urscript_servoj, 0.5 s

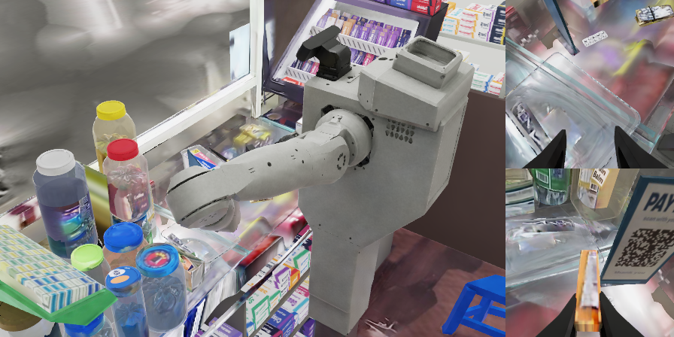R joints -21 -49 60 131 -32 -31 -5, 397 47 152, 50 76 -41, 87 -46 19, 17. L joints -7 109 -41 -142 57 -3 -11, 322 243 155, 54 -56 -63, -79 -60 -14, 39. Camera -562 1294 1275, 48 -67 -56, -81 -58 0
servoj([-0.3659, -0.8512, 1.0411, 2.2838, -0.5639, -0.5351, -0.0885]) # right
rq_move(208) # right
servoj([-0.1301, 1.8943, -0.7215, -2.4824, 0.9903, -0.0535, -0.1870]) # left
rq_move(145) # left

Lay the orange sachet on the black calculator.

servoj([-0.1095, -0.7321, 0.8523, 2.2684, -0.6050, -0.5379, -0.5378]) # right
rq_move(255) # right
servoj([-0.0884, 1.9109, -0.9270, -2.5677, 1.1821, -0.2595, -0.5981]) # left
rq_move(143) # left
